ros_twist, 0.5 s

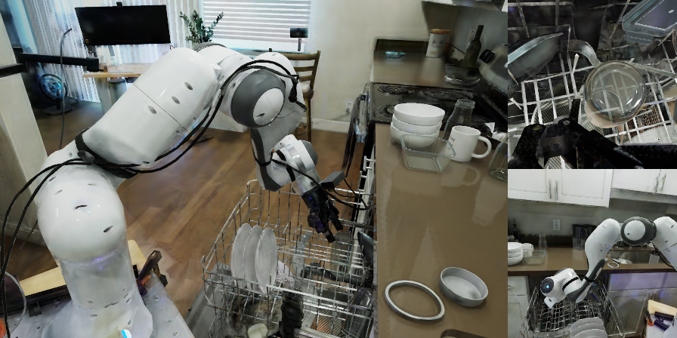R 647 -31 -171, 13 -66 -74, -90 -40 20, 89. Camera -30 -507 493, 52 71 -48, 81 -59 1

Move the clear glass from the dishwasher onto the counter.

twist: {linear: {x: 0.007, y: -0.024, z: -0.028}, angular: {x: 0.00, y: 0.01, z: 0.01}}
gripper: {position: 0.089}
